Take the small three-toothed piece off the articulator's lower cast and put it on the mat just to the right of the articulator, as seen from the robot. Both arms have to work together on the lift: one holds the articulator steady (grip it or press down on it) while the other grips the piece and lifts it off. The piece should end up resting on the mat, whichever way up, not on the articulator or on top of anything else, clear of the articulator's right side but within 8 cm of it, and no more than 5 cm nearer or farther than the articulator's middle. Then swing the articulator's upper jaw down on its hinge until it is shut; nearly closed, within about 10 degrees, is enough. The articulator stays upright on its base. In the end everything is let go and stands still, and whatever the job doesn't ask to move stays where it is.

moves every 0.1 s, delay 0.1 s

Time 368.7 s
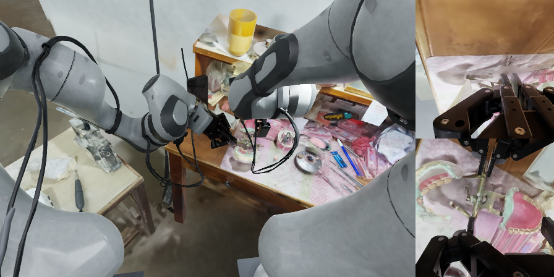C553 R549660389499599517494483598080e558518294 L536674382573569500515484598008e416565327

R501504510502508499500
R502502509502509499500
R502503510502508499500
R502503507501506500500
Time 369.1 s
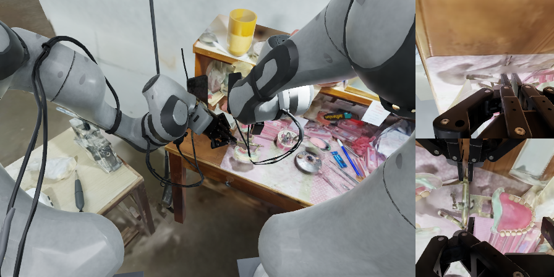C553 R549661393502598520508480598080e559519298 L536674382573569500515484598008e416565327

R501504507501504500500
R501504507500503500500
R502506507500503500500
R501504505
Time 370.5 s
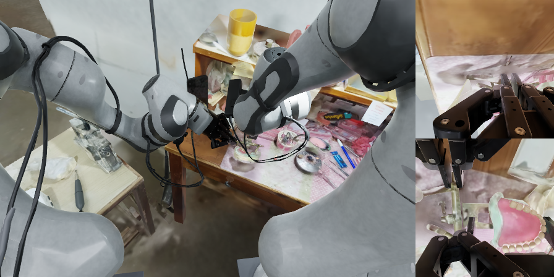C553 R550671395503598520514479597080e560523308 L536674382573569500515484598008e416565327

R499502494
R499498494
R499492492
R499488491
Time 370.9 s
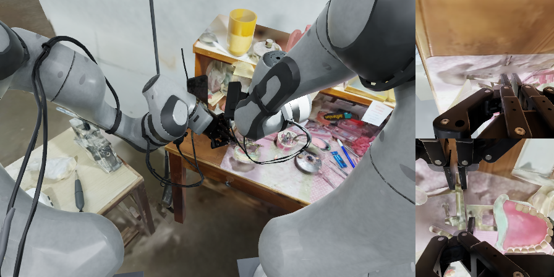C553 R550670394503598521514478597080e560523307 L536674382573569500515484598008e416565327

R498483488
R498481487
R497479484499500499492
R497479483499500499492
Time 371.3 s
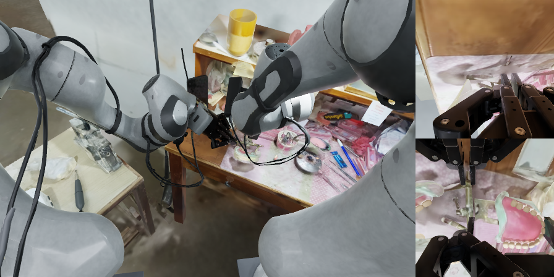C553 R549663390503598521515479597079e559520298 L536674382573569500515484598008e416565327

R497480480499500500482
R496481477499500501488
R496485476499500500478
R495489475499500500487
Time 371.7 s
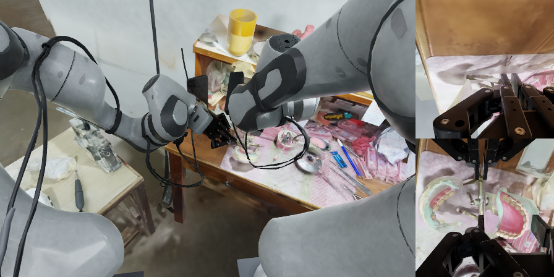C553 R548653382504598521515479597059e557517281 L536674382573569500515484598008e416565327

R496493479499500500479
R496497478499500500490
R497497485499500500491
R498498488
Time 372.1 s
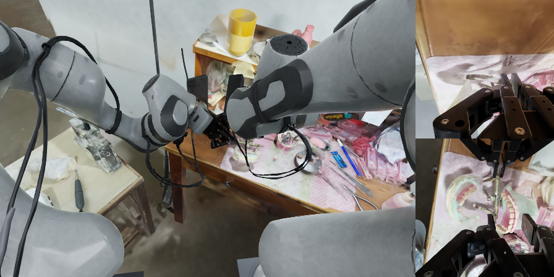C553 R547650374504598521515479597037e557516271 L536674382573569500515484598008e416565327

R499495498499500500506
R501493503500500500506
R502498511500500500519
R503504516500500500514
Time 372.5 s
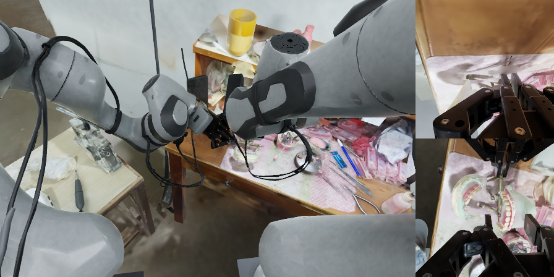C553 R547648375504598521515479597047e557516271 L536674382573569500515484598008e416565327

R504510520499500500515
R504512520500500500505
R502512512
R501515504
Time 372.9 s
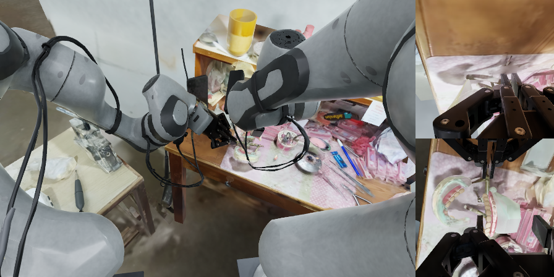C553 R548651382504598521515479597062e557516279 L536674382573569500515484598008e416565327

R499510495500500500493
R499504491500500500493
R498498487500500500493
R497496484
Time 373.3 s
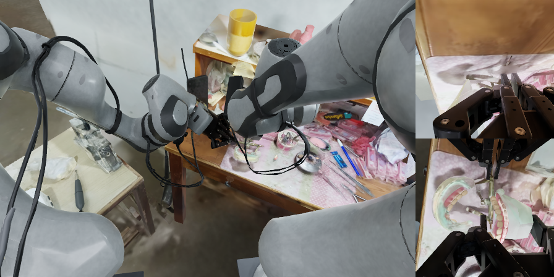C553 R548655380504598521515479597054e557516281 L536674382573569500515484598008e416565327

R497498483499500500500
R497500484498500500500
R497505486497500501505
R498508487497500501505
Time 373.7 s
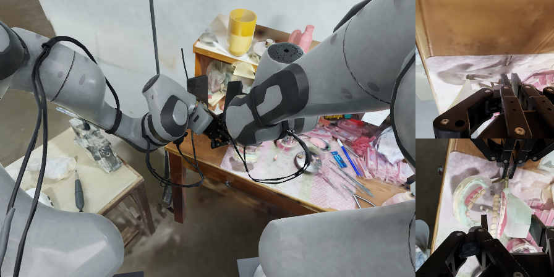C553 R547654373504598519515481597054e557516275 L536674382573569500515484598008e416565327

R499507492
R499506494499499500507
R499507495499500500507
R499508495499500500505
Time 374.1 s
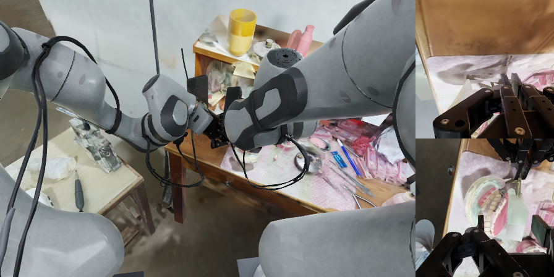C553 R546657370503599516515483597063e557516275 L536674382573569500515484598008e416565327

R499506496499500501504
R499505496498500501505
R499503497
R499500497
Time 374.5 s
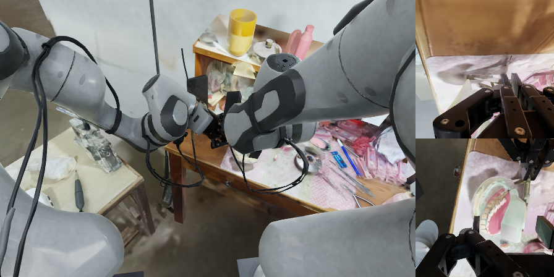C553 R546659367503599514515486598070e557516276 L536674382573569500515484598008e416565327

R499497496
R499497496
R500499498
hold
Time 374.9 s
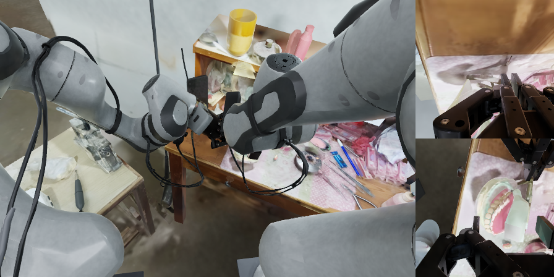C553 R546658366503599514515486598070e557516274 L536674382573569500515484598008e416565327

hold
R500496500 L500501500500500500515
R500490499 L500501500500500500515
R500482498 L500500500500500500515
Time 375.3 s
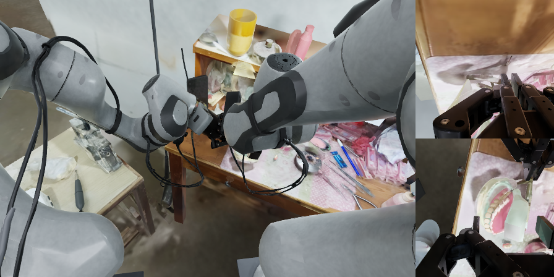C553 R546657367502599514515486598070e557516271 L536675382573569500515485598017e416565327

R499478498 L500497501500500500506
R501476498 L495493501
R503475498 L491490500
R506475497 L484481499
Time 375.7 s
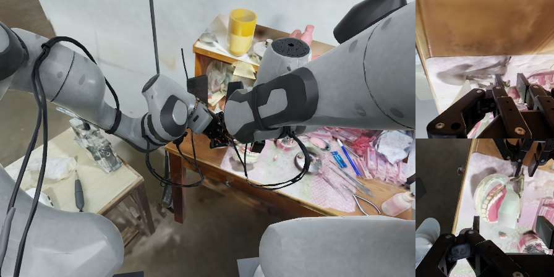C553 R546648366503599514515486598070e558517263 L536673383573569500515484598024e415565327

R507476497 L481475498
R508480498 L480472498
R509482499 L481473497
R507489499 L488481497
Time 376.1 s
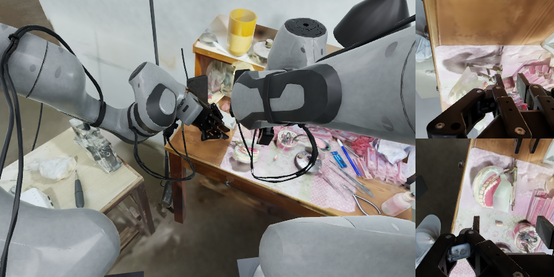C553 R549638366502599514515486598070e559519253 L527663383573569500515484598024e409559320

R505494499 L494489497
R503498499 L498494498
R503497499 L498493498
R503497499 L496494499
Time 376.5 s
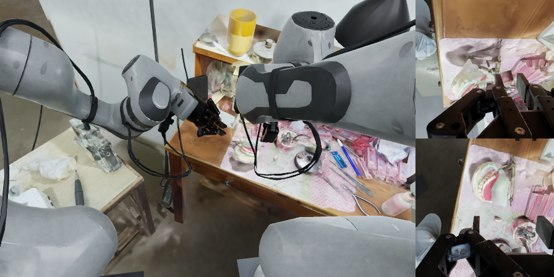C553 R551637365502599514515486598070e560520251 L526660383573569500515484598024e407557316

R502498500 L497496498
L499498498
L500499498
hold
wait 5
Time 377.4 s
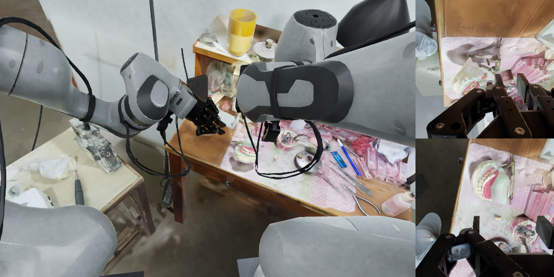C553 R551636365502599514515486598070e560520250 L525659383573569500515485598024e406556315

hold
hold
hold
hold
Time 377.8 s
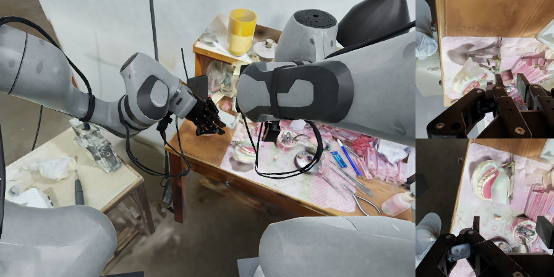C553 R551636365502599514515486598070e560520250 L525658383573569500515485598024e406556315

hold
hold
hold
hold
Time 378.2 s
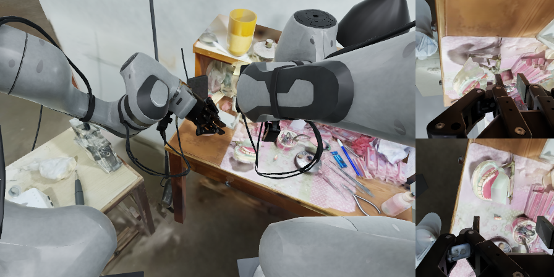C553 R551636365502599514515486598070e560520250 L525658383573569500515485598024e406556315

hold
hold
hold
hold
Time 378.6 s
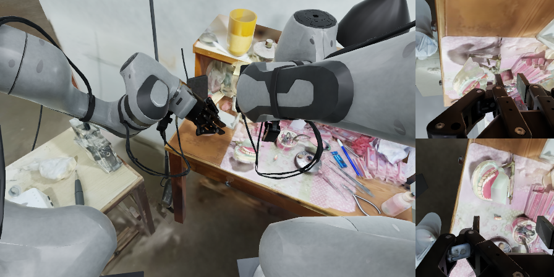C553 R551636365502599514515486598070e560520250 L525658383573569500515485598024e406556315

done
